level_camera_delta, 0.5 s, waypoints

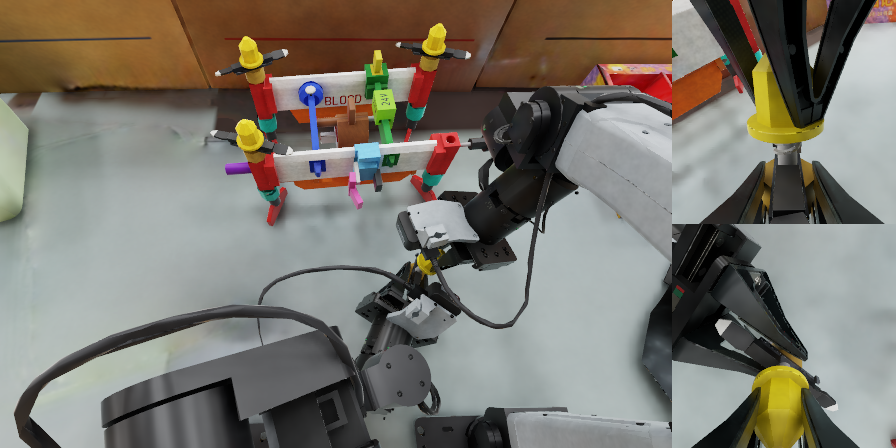R 138 442 158, -39 91 -17, -27 6 96, 24. L 116 489 149, 43 19 88, 83 30 -47, 28. Camera 553, 0 90 43, 100 0 0

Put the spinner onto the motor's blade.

R504494502502501497476 L502494500501501496472
